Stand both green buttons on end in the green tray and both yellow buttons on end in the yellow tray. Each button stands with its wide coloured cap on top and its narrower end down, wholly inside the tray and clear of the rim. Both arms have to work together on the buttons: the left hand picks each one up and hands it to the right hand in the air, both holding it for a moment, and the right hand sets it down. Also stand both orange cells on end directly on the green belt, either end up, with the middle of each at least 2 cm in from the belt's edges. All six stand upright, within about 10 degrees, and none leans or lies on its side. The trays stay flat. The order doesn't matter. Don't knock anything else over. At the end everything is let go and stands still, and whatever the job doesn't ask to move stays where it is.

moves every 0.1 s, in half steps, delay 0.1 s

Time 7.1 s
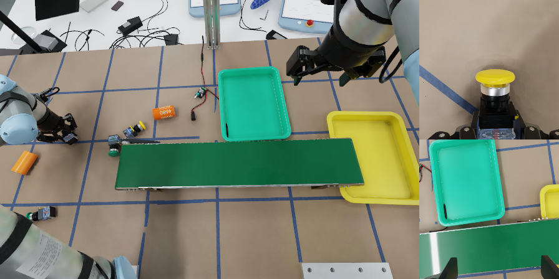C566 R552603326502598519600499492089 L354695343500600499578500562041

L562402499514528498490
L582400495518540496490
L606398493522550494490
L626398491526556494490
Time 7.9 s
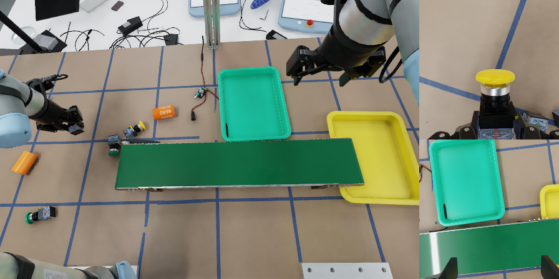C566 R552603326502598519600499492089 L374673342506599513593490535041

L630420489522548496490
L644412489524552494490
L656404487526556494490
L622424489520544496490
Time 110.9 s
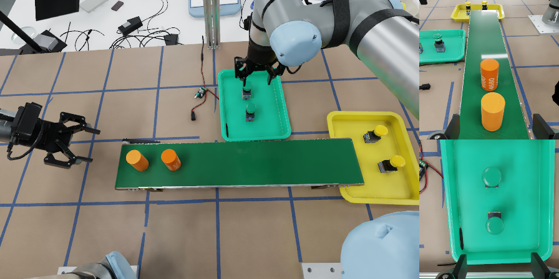C566 R528646360500600500600500502071 L416643310582558496495500400082

hold
hold
hold
hold
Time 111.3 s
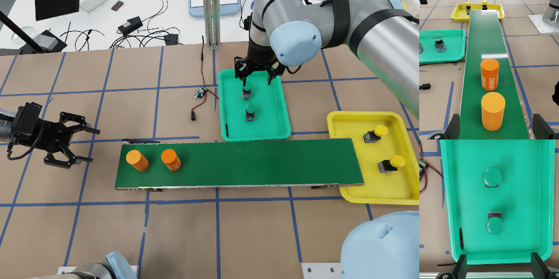C566 R528646360500600500600500502071 L416643310582558496495500400082

hold
hold
hold
hold
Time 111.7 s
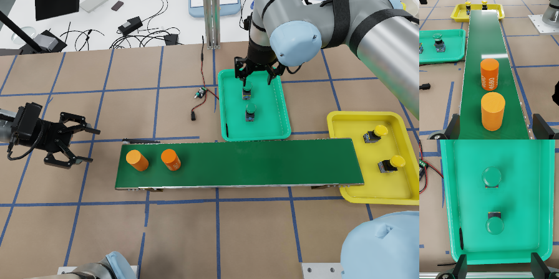C566 R528646360500600500600500502071 L416643310582558496495500400082

done
